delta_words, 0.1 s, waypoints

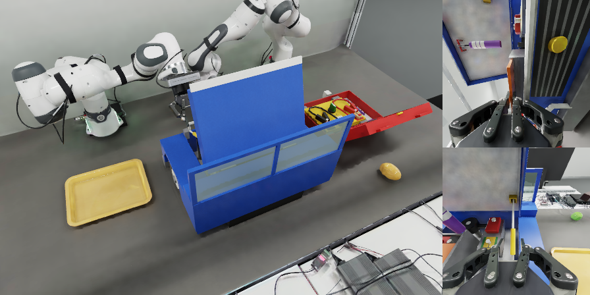R -112 771 894, 32 66 -68, -91 0 -42, 42. L 103 854 1122, 69 -3 -73, 1 100 -2, 7. Camera 1077, 0 71 70, 100 0 0

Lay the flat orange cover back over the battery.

R left 1 near 1 tipaway 0 open 1 L down 1 near 2 tipaway 1 tipleft 1 close 7
